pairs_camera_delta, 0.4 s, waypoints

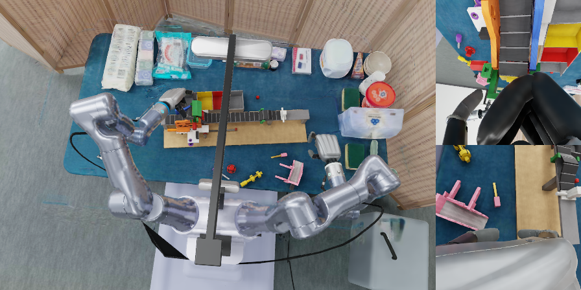R 365 6 1234, -48 5 88, -2 -100 5, 28, tips -11 99 118, -23 129 134, -28 81 85, -45 82 78, -63 85 73. L -99 -140 1201, 71 37 60, 11 -90 42, 73, tips -1 78 136, 12 144 149, 16 84 79, 34 89 74, 51 87 66. Camera 1304, 0 -29 -96

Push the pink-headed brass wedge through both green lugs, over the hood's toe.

R: position x=-34 y=+13 z=+47 rotation rx=-9.2 ry=-1.8 rz=-6.0 grip=+6 thumb thumb_x=+0 thumb_y=+0 thumb_z=-1 index index_x=+0 index_y=-1 index_z=+0 | L: position x=-23 y=-6 z=-17 rotation rx=-1.8 ry=+2.2 rz=-3.0 grip=+7 thumb thumb_x=+0 thumb_y=+0 thumb_z=+0 index index_x=+0 index_y=+0 index_z=+0 middle middle_x=+0 middle_y=+0 middle_z=+0
